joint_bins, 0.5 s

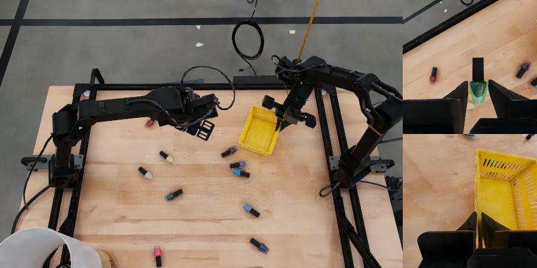R joints -55 99 63 -65 -33 -130, 155 -243 85, -46 34 -82, 37 91 17, 3. L joints 13 115 106 -70 -21 -48, 144 58 165, 38 -9 -92, -45 -89 -10, 26. Camera -294 1 1034, 41 1 -91, 0 -100 -1

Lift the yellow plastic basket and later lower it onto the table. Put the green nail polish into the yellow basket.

184 182 217 144 122 221 0 128 128 128 128 128 128 0
